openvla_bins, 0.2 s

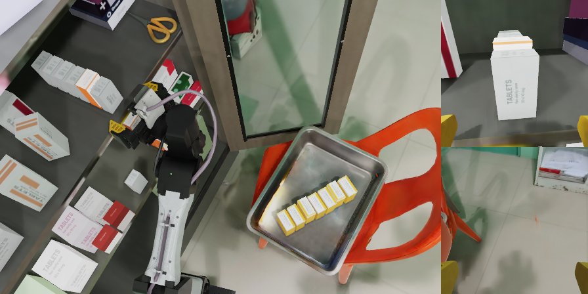R 668 200 885, 25 -55 79, 97 15 -20, 94. L -203 -88 907, -82 -46 33, 55 -78 29, 93. Camera 1289, -12 -38 -92

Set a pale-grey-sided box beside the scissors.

128 128 128 128 128 128 255 128 128 129 128 128 128 255
